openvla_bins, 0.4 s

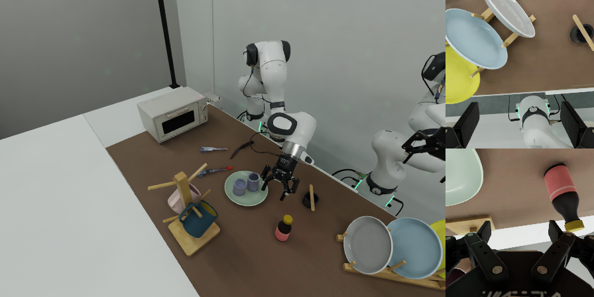R 192 184 792, -43 90 -1, 70 33 -63, 82. L 579 67 585, 0 75 67, -59 -54 60, 87. Camera 787, 0 -75 -66

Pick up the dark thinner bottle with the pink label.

157 165 126 100 60 128 239 128 128 128 128 128 128 253
